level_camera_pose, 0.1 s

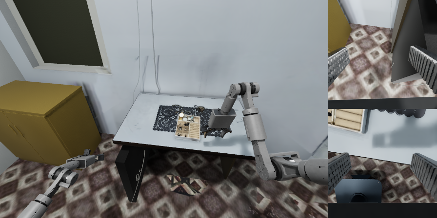R 263 577 533, -1 98 18, 100 0 1, 81. L -424 750 541, 2 68 74, 100 -3 -1, 81. Base. Camera 683, 0 59 81, 100 1 0
R566644383499598518600500501081 L394688385502568574600497499081 B500500500

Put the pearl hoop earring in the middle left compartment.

L394688385503568574600497499081 B510498505
